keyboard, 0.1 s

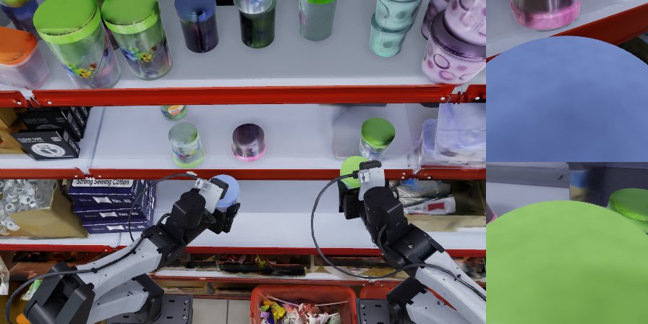R 208 923 503, -18 38 91, 98 0 19, 68. L -112 1020 512, 47 51 72, 85 -2 -53, 81. Camera 1339, -5 85 52, 100 6 0

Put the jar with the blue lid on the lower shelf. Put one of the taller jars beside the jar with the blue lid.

R> d4 r1 i1 e1 x6 L> d20 f17 x7
